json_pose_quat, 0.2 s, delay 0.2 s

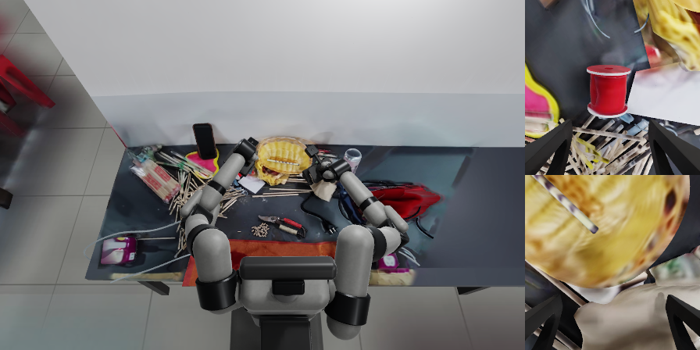R 538 -159 52, 44 30 -84, 56 -83 -1, 84. L 539 149 96, 25 9 -96, -53 -82 -21, 60. Camera -145 35 1221, 50 1 -87, -1 -100 -2
{"right": {"position": [0.538, -0.159, 0.052], "rotation": [0.084, -0.919, -0.280, -0.265], "gripper": 0.084}, "left": {"position": [0.539, 0.149, 0.096], "rotation": [0.080, -0.948, 0.290, -0.108], "gripper": 0.060}}

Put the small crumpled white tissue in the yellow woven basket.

{"right": {"position": [0.551, -0.151, 0.036], "rotation": [0.086, -0.917, -0.282, -0.268]}, "left": {"gripper": 0.061}}
